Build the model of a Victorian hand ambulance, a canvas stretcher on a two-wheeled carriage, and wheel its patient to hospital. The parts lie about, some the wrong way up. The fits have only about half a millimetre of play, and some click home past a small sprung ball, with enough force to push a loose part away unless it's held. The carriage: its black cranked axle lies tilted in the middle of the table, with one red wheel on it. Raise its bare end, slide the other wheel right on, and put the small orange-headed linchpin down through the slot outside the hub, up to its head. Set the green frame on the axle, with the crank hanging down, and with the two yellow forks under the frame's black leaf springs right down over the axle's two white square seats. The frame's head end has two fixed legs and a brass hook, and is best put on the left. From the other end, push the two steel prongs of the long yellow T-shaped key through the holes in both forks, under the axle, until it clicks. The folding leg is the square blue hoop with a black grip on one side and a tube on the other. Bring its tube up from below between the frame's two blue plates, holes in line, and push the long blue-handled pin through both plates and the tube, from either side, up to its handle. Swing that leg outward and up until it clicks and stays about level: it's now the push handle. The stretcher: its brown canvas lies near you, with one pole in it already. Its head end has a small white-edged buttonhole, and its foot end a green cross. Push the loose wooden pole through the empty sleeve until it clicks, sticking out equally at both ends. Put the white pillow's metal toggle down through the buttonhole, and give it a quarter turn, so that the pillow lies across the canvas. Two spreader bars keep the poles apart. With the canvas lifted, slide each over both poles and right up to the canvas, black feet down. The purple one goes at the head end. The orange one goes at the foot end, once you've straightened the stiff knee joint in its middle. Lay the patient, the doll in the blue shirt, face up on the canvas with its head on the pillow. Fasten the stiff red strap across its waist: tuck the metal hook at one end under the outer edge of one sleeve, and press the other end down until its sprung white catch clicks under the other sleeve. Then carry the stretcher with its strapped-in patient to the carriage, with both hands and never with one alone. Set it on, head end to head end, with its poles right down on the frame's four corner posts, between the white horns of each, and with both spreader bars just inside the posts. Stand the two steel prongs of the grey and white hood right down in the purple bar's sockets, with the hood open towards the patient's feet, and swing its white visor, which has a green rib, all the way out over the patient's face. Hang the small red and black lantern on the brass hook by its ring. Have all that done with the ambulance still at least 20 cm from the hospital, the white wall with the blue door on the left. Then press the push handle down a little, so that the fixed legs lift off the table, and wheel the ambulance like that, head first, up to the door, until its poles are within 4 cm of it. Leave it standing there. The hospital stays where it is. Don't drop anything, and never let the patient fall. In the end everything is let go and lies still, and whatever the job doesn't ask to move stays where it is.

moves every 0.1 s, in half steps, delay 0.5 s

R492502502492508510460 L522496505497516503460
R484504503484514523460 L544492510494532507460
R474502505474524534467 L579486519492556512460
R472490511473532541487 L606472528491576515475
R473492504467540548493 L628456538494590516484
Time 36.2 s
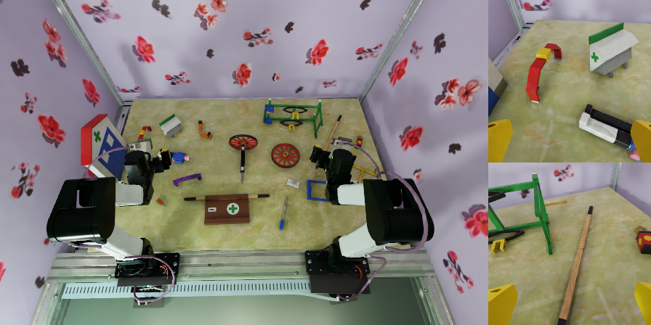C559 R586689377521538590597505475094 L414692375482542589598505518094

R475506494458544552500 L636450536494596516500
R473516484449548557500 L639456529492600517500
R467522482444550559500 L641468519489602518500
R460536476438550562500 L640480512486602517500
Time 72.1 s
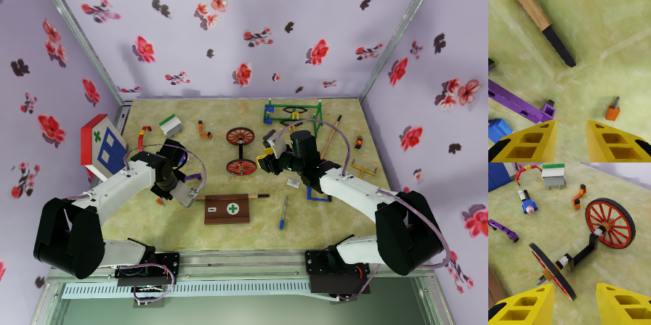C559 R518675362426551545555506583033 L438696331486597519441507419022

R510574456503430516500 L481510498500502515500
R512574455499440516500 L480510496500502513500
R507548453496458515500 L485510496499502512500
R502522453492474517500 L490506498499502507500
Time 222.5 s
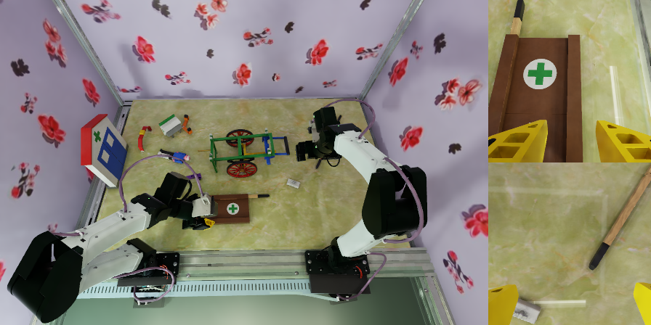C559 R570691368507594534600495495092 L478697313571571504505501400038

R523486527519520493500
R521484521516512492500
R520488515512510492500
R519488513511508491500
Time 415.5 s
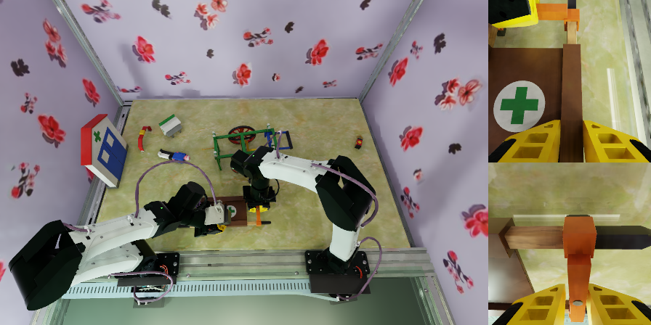C559 R513699319498596473600504505015 L487699307570571503504500400017

R478500504
R482500504
R483502501
R483502501
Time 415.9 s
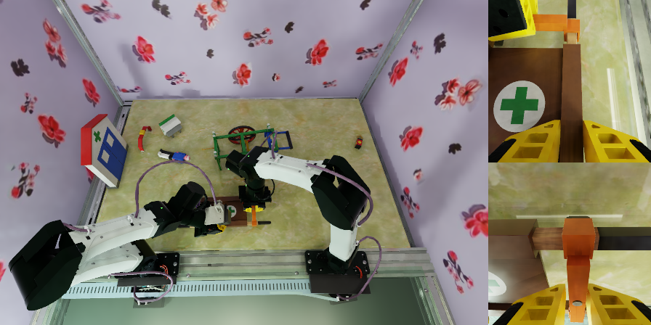C559 R510699319497596473600504504015 L487699307570571503504500400017

R486502502
R490502502
R495500503
R495500503
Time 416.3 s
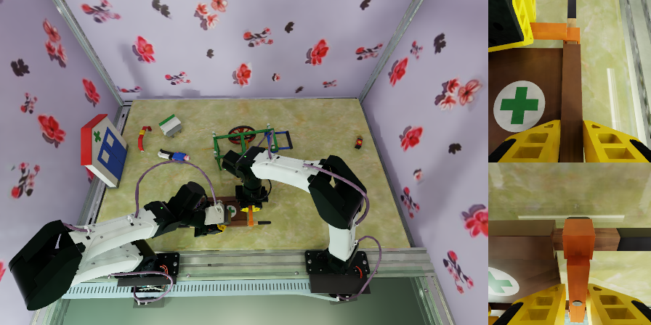C559 R508699320497596474600505504015 L487699307570571503504500400017

R495500503
R495500503
R495500503
R495500503
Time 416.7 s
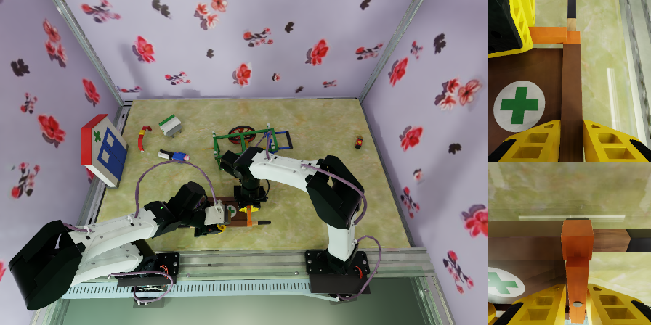C559 R507699320497596474600504504015 L487699307570571503504500400017

R496500502
R496500502
R496500502
R496500502
R496500502
R496500502501500502507
R496500502501500502507
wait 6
R503472507
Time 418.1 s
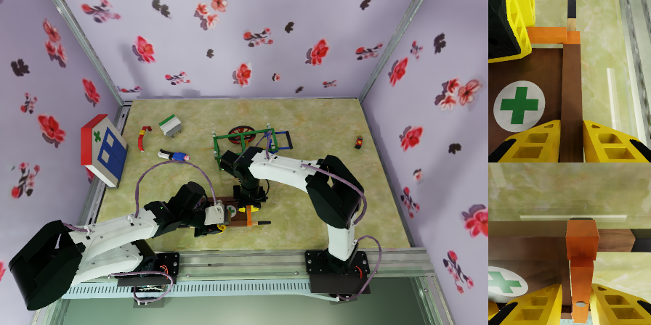C559 R506699320496596474600506504021 L487699307570571503504500400017

R505446515
R513440518511486510500
R519448518521474521500
R532466512534458535500
R543482511547448544500
R541496516554442550500
R530502526560438554500
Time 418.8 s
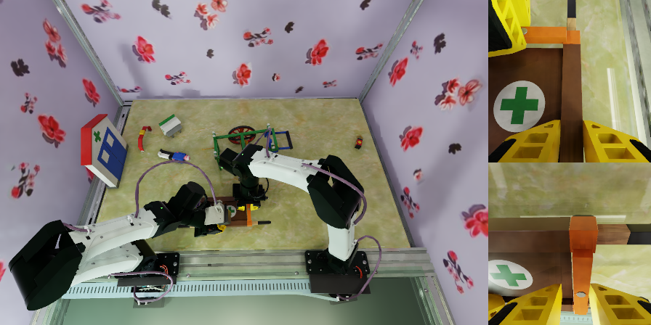C559 R505694321495597476600507506021 L487699307570571503504500400017

R519502535564436557500 L500476513
R512498536567434559500 L501454526
R507494534566432562500 L503480531
R503490530567430564500 L505512531500502496490
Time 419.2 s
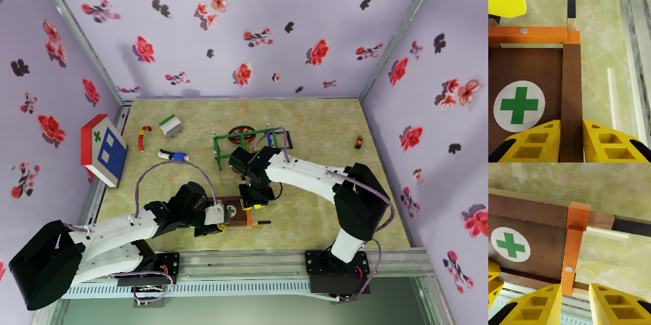C559 R512692318482597486594521526021 L487699307570571503504500400017

R501486526569428563500 L501546513
R501482522570426565500 L500552504
R499478518572424566500 L503536503502502495490
R500476515573424568500 L507522506506500493490
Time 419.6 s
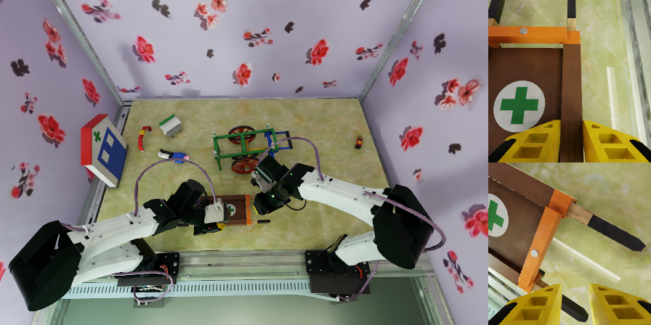C559 R520695320461592501576532556021 L488696310570571504505501400017

R502474508575424567500 L506510508506500493490
R503472503575424567500 L502506504
R503476497565434556500 L501504502
R500478491558442548500 L499506498
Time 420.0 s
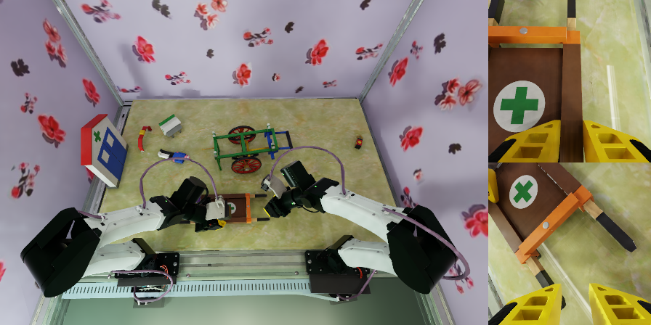C559 R524698323437577507548532581021 L487704311569572501504498400017

R496476486544458537500 L499506498
R493476490532472527500 L497506497
R492476493522484519500 L497506497
R494480496516490515500 L497504497
